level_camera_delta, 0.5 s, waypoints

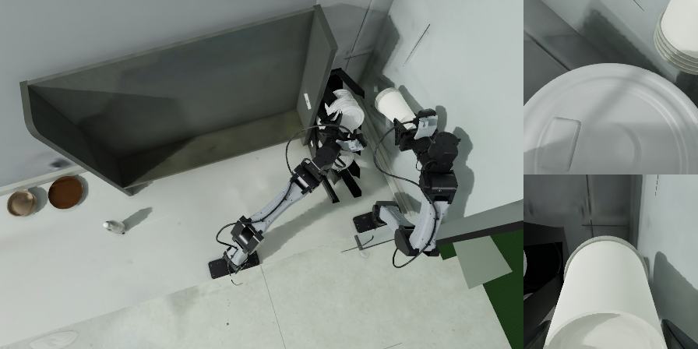R 436 1026 470, -23 32 92, 97 -1 24, 60. L 264 1056 490, 49 -9 87, 63 72 -28, 86. Camera 1509, -1 96 28, 100 1 0

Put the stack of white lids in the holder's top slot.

R500500500500500500495 L506523514496500501494
